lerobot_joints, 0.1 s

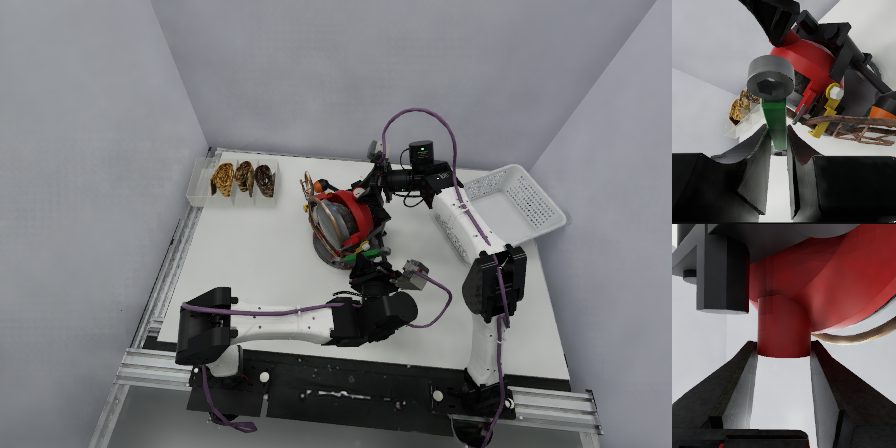R joints 22 122 114 -28 -54 -33, 457 16 233, 13 92 -36, -99 13 -3, 42. L joints -77 92 65 0 -75 19, 246 -1 254, 99 0 -12, -9 -70 -71, 15. Camera -130 46 985, 53 3 -84, 9 -100 2
{"right_j1.pos": 22.3, "right_j2.pos": 121.9, "right_j3.pos": 113.6, "right_j4.pos": -28.4, "right_j5.pos": -53.9, "right_j6.pos": -33.0, "right_grip.pos": 46, "left_j1.pos": -76.9, "left_j2.pos": 92.2, "left_j3.pos": 65.5, "left_j4.pos": -0.4, "left_j5.pos": -75.0, "left_j6.pos": 19.5, "left_grip.pos": 16}

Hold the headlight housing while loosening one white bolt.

{"right_j1.pos": 24.7, "right_j2.pos": 112.7, "right_j3.pos": 97.5, "right_j4.pos": -13.2, "right_j5.pos": -41.1, "right_j6.pos": -20.3, "right_grip.pos": 30, "left_j1.pos": -76.9, "left_j2.pos": 92.2, "left_j3.pos": 65.5, "left_j4.pos": -0.5, "left_j5.pos": -75.0, "left_j6.pos": 19.5, "left_grip.pos": 0}
